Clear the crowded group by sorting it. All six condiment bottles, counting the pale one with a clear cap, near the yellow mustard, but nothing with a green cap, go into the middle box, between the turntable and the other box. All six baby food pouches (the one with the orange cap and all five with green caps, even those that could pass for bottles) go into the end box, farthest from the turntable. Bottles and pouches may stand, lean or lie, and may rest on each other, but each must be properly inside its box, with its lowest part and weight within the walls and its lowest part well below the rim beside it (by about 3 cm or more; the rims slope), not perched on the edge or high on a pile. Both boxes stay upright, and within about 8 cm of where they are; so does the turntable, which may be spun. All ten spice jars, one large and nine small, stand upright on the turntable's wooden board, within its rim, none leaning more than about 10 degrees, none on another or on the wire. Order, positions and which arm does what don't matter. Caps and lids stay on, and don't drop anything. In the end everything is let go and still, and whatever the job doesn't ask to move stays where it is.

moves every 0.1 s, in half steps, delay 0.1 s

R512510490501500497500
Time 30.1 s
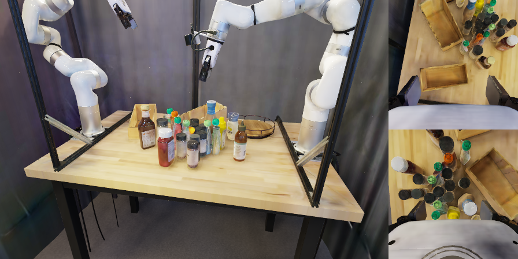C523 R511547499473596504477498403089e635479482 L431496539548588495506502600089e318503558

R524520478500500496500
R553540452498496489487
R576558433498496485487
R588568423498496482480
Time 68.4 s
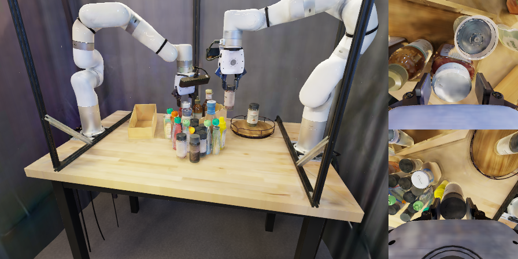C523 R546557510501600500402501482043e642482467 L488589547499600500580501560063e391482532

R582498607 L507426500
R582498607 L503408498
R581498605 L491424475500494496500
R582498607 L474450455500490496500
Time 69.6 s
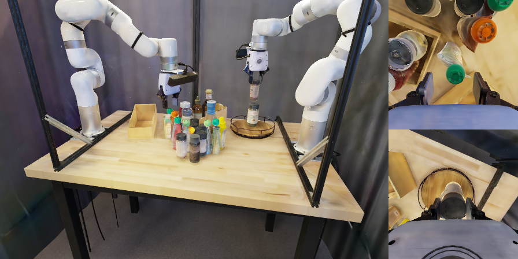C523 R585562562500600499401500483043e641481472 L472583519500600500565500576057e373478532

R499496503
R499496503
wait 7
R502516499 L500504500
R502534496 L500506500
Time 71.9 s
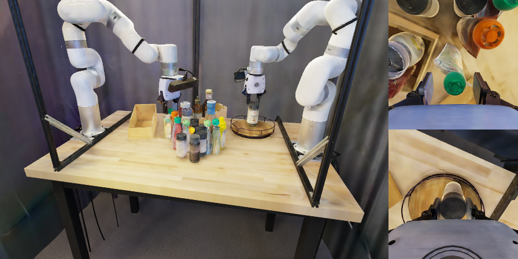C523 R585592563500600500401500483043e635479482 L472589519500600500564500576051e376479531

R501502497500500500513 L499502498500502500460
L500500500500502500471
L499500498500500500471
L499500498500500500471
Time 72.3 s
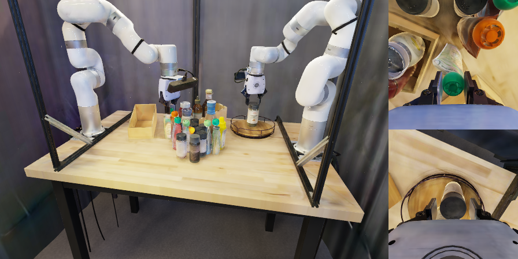C523 R585593563500600500401500483056e635479482 L472589519501600500565499576030e376479531

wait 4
R498480504 L504486500
R495458508 L509470499
R488426507 L504438500499492498490
R488408500 L494416502499484498490
R462414477504502502500 L475416506500464496490
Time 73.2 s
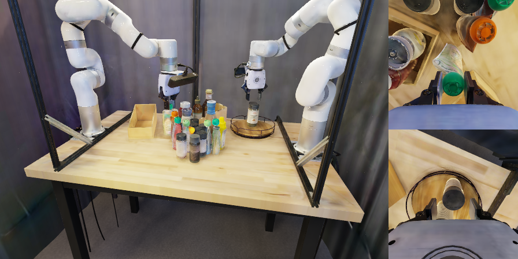C523 R585583562501600499401501483056e637479479 L471581519499600500561500579030e372478532

R436428451503504501500 L456426509500446496490
R412454425502502499500 L438446514499436498490
R400472417503504501500 L433460514499430498490
R396490407500504500500 L430474516499428498490
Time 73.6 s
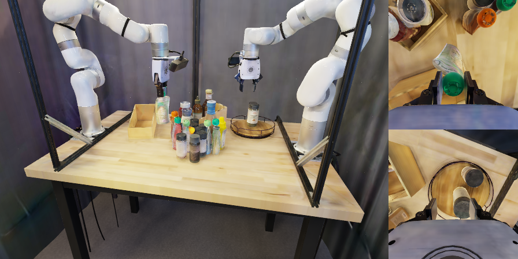C523 R568570548500600500401500489056e639480474 L459567521500600500515500599030e355479535

R397494409500504500500 L430480516499426498490
R397498409502502499500 L429484514500426500490
R394498408502504499500 L429484514502426499490
R393500409500504500500 L429486514501426497490
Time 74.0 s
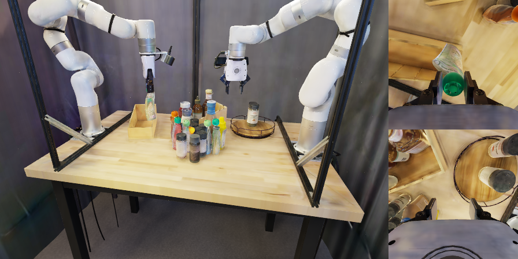C523 R549569532500600500400500495056e636480476 L445564524500600500464500593030e341483535

R393500409500502500500 L429490514499426498490
R402498416499502498500 L435498513499436498490
R409498420498502501500 L444506512502446499490
R435500446 L464512506502468499490
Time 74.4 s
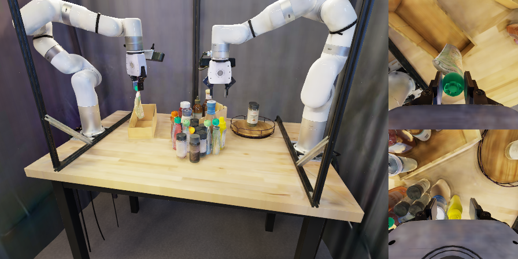C523 R526569512500600500400500500056e627479482 L430563528500600500418500558030e325491531

R459500465500500500500 L481516503500486500490
R483500487 L492512503500494500490
R494500494 L498504501
hold
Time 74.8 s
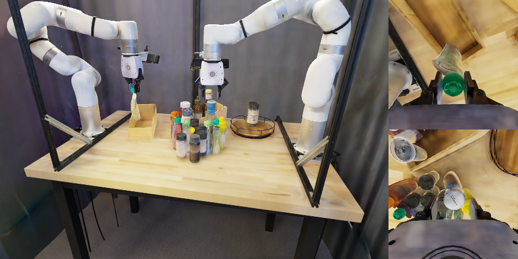C523 R521569508500600500400500500056e623480485 L427565528500600500415500553030e321494529

hold
hold
R501506502 L497506499500504500490
R503512501 L494512502500510500490
R506524501 L492532503498512501490
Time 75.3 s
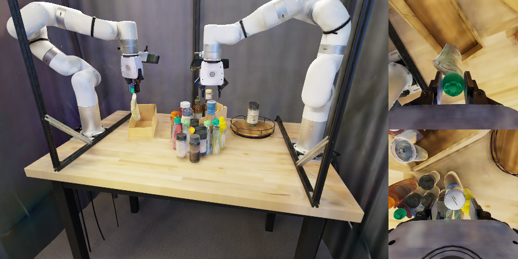C523 R521570508500600500400500500056e622480485 L427566528500600500417500555030e320494529

R504530502 L491546501498512501490
R503530501 L491570501499508503490
R502524499 L496584500
R502520499 L494574499
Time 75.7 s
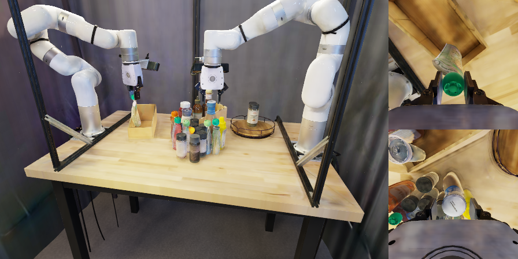C523 R521575508500600500400500500056e622480485 L427577528501600500421501561030e321494531

R502516499 L497552499
R500512500 L502532499
R500508500 L502522499
R500506500500500500460 L502510499500500500514
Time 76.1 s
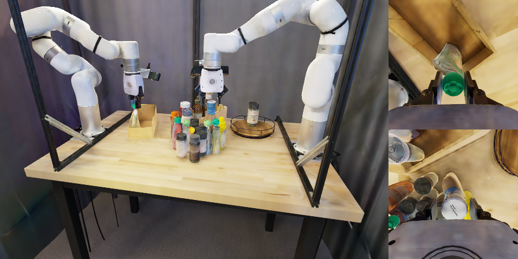C523 R521578508500600500400500500056e621480486 L427587528500600500421500561030e324491531

R500504500500500500460 L497504499500500500514
R502502499500500500460 L500502500500500500512
R502502499500500500461
R502502499499500498461
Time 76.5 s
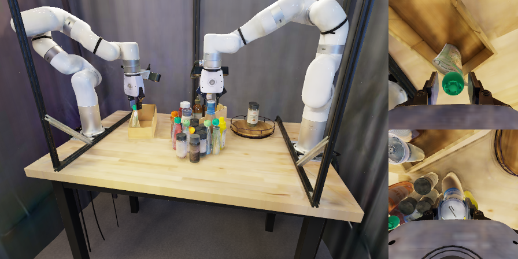C523 R521578508500600500400500500040e621480486 L427587528500600500421500561042e325491531

R502502499499500498461
hold
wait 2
R496482500 L502484499
R491462501 L506470498
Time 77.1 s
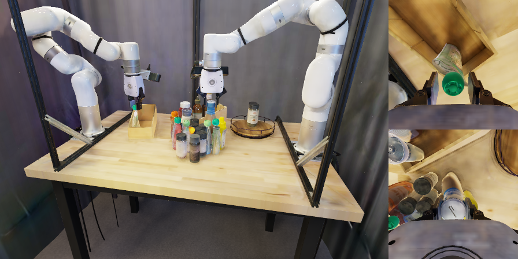C523 R521578508501600499400501500040e621480486 L427587528500600500421500561043e325491531

R486428504 L509446499
R488406503 L506430501
R486396504502500506490 L517432494501490497500
R489398502502500506490 L525444487501480497500
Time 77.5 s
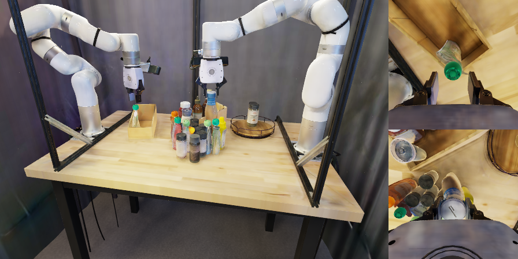C523 R521562508502600499400502500040e622480485 L428575528500600500418500558043e325491530

R492398503 L553468471502460499500
R494398502 L578482458502442499500
R499410517502492503490 L588500452501438502506
R503422531502486503490 L597508448501436502506
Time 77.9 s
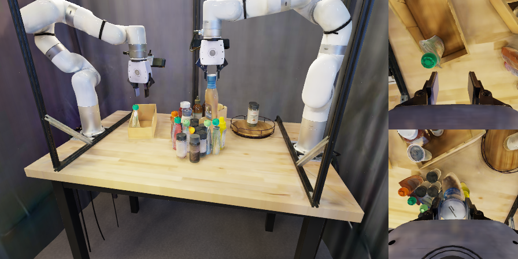C523 R521545508502600499400501498040e623480485 L440570521501600500403501526043e335486527

R513452572501468502490 L598518445499434503506
R518476607499452503490 L599520444498434501500
R525502629499450503490 L598524445499436503500
R526512630501446502490 L595526444501438502500
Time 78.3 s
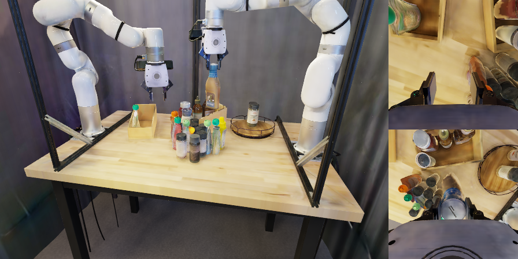C523 R524538524500600499405500468040e622480487 L461573511500600500404500473050e358479525

R526522619500452500490 L582528450498448501505
R520528606500458500490 L568530457498458501505
R510528567500474500490 L542528476498474501500
R502526537500490500490 L521524484498490501500
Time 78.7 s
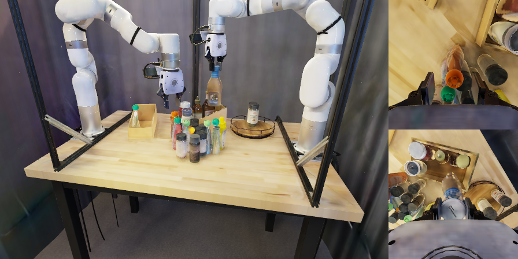C523 R528543547501600499423500436040e619481492 L477579503500600500421500439054e378479528

R499514513 L508512495
R502504506 L502504496
R499496503
R499496503
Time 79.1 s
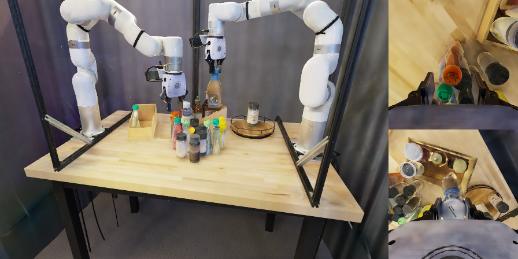C523 R529545550501600499425500434040e618481494 L479581501499600500423500436054e382480529

R499496503
R501496502
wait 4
R497480502 L498502501
R493462504 L498504501
R490438504 L498506501
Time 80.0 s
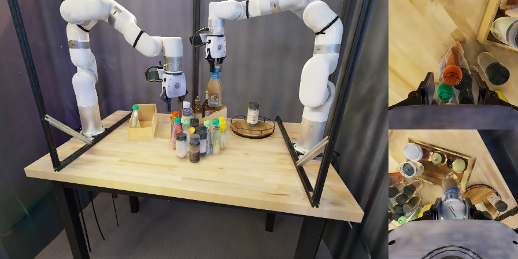C523 R529543550501600499425500434040e618481494 L479581501499600500423500436054e382480529

R496428500 L500508500
R501454497502490503490 L500510500
R505488497501480502490 L498512501
R511544491499472498490 L499512503
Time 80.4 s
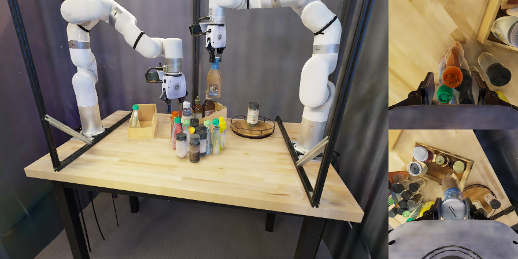C523 R529532550500600500429500430040e617481495 L479583501500600500423500436054e383480529

R510580494499466498490 L499512503
R512604493498466497490 L500510500
R505610497499468498490 L500510500
R505586497498480497490 L500508500
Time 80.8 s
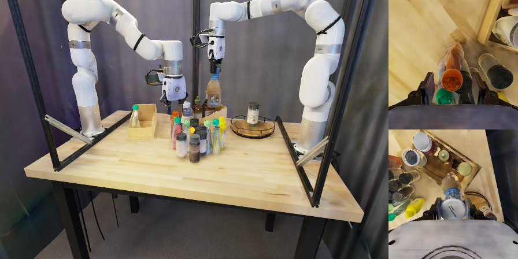C523 R529548550499600501449500414040e619481493 L479585501500600500423500436054e383480529

R505562497498490497490 L498508501
R499542498 L498506501
R502536496 L499506503
R502552496 L501506502
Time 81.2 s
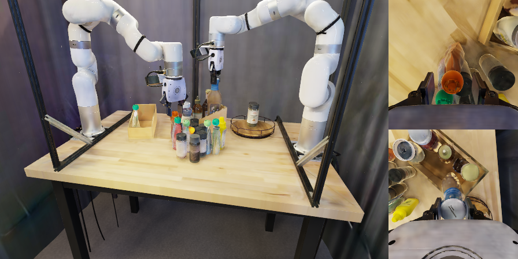C523 R529561550500600500455500410040e619481494 L479586501500600500423500436054e384480530

R502572496 L500506500
R504572495 L498504501
R503556498 L498504501
R497534499 L501504502
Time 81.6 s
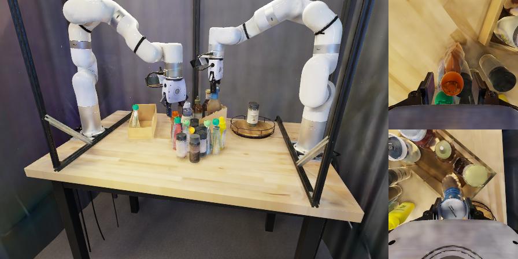C523 R529572550500600500455500410040e618481495 L479587501500600500423500436054e385480530

R499524498
R497512499500500500514 L500502500499500498460
R499506498500500500514 L500502500499500498460
R499502498500498500512 L498502501500500500460
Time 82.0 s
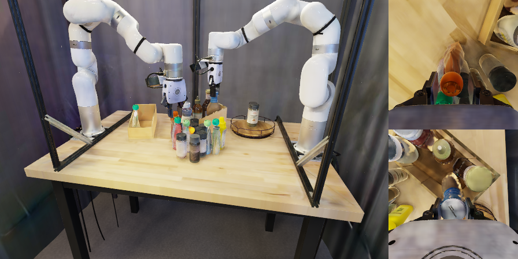C523 R529576550500600500455500411044e616482496 L479587501500600500423500436037e385480530

L499500503500500500471
L499500503500500500471
L500500500500498500471
hold
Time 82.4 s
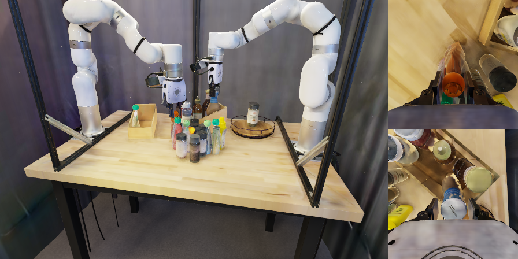C523 R529576550500600500456500410052e616482496 L479588501500600500423500436030e384480530

hold
hold
R500490500 L504480500
R497480502 L509460499
R493456504 L513428499
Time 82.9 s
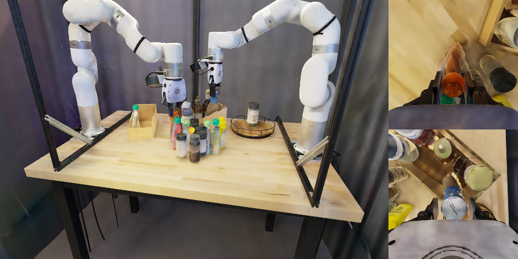C523 R529575550501600500456500410052e617482496 L479585501499600500423499436030e384480529

R495438503 L509408499
R496436498502504503500 L511398498
R498442494502506503500 L509398499
R503466472502514503500 L509400499
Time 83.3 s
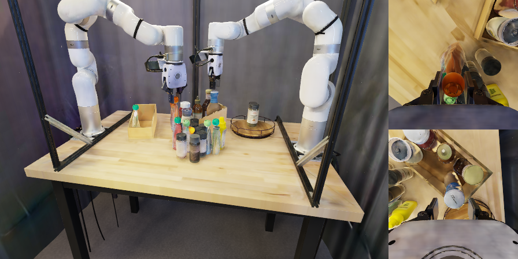C523 R529563549501600500454500411052e619481493 L479566501499600500423499436030e379479529

R505484456503524505500 L509400499
R508510431503532505500 L506402498
R508526419504540507500 L504402500
R512542410505542504500 L491420515500504496490
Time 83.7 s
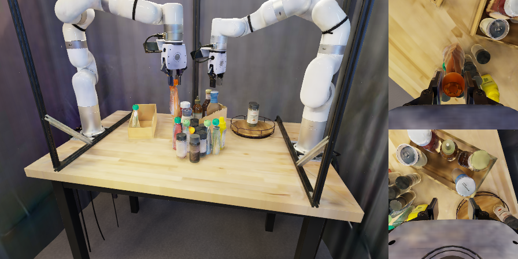C523 R529562539496600503435500424052e624480487 L479549501499600500423499436030e376479528

R512546410505542504500 L477440531501510497490
R509550409507540503500 L449476565500516500490
R508550415508542502500 L432504591499522498490
R506552413508542502500 L419526608502520499490
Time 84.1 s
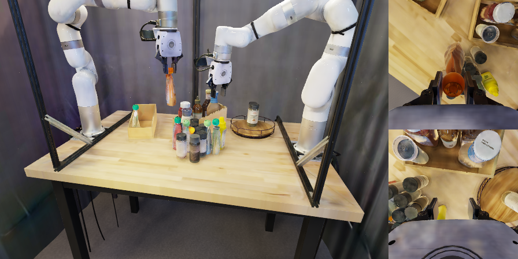C523 R530572521495599509413500451052e631479480 L472540510500600500416500446030e367478527

R506550413508540502500 L418536606500522500490
R506548413508538502500 L418542606500522500490
R506546416508536502500 L418542606500520500490
R504540429507530500500 L417544605501522502490
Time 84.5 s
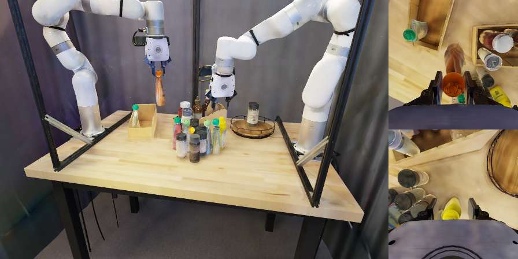C523 R531583502497598518401499487052e631479477 L454548535500600500406500467030e348481525

R503534441504522500500 L420544605498522501490
R501524461502516499500 L428540595498522501490
R501514476502508499500 L434536587500518500490
R500506488 L454524558499512498490
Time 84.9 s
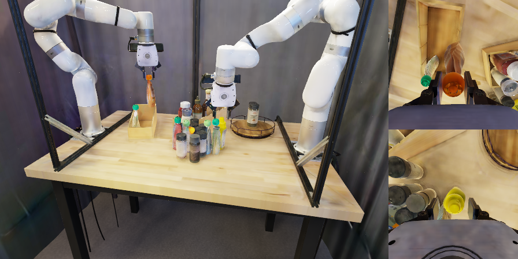C523 R532588494500598521400500500052e629480477 L439556555500600501401500485030e338484524

R500502496 L472514534497506499490
L489506516
L497502507
hold
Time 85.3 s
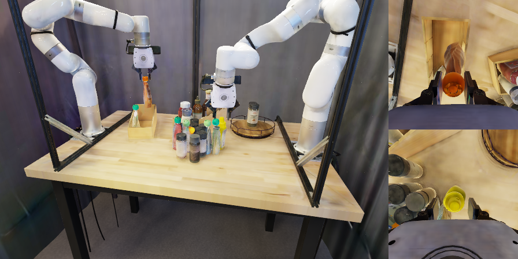C523 R532588493500598521400500500052e629480477 L436558559500600500401500488030e335485524

hold
R500504500 L497516499500496500490
R500510500 L495532496
R502518499 L492560495499498503490
R503522501499502498500 L493580497
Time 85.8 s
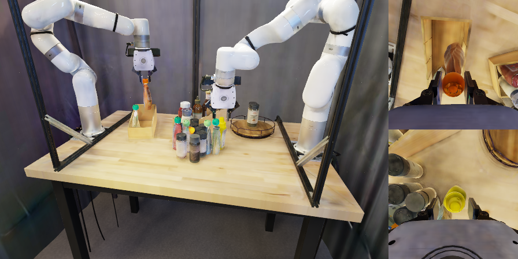C523 R532590493499598521400499500052e628480478 L436564559501600500401501486030e336485524

R503522501 L491590496
R500520500 L493590497
R500516500 L497570499
R500512500 L497550499499500503490
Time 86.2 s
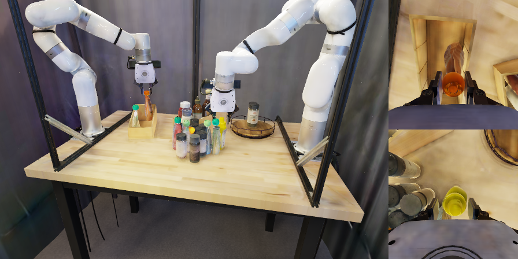C523 R532593493500598521400500501052e626480479 L436579559500600500401500485030e338484525

R500508500 L502530499
R500506500 L502522499
R500504500500500500460 L500510500500500500514
R500502500500500500460 L499504498500500500514
